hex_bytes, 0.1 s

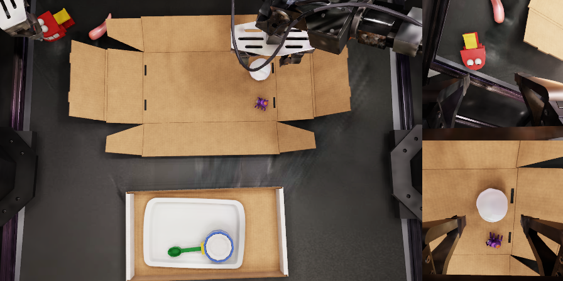R 109 651 239, 0 100 0, 100 0 1, 64. L -345 594 303, -1 100 -3, 43 -2 -90, 62. Camera 717, 0 99 12, 100 0 0

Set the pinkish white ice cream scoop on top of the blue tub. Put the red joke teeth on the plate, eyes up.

8008008008008008000F17F878F8787FB7FB78E000
